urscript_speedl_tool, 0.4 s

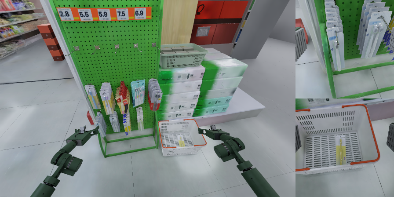R 430 750 551, 2 67 74, 100 0 -3, 85. L -414 725 554, 1 48 88, 100 -2 -1, 85. Base. Camera 1343, 0 63 77, 100 0 0

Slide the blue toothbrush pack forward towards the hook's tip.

speedl(in_tool([0.000, 0.000, 0.000, 0.00, 0.00, 0.00]), a=5) # right
rq_move(0) # right
speedl(in_tool([0.049, -0.005, 0.011, 0.00, 0.13, 0.01]), a=5) # left
rq_move(0) # left
set_base([0.000, 0.000, 0.000])
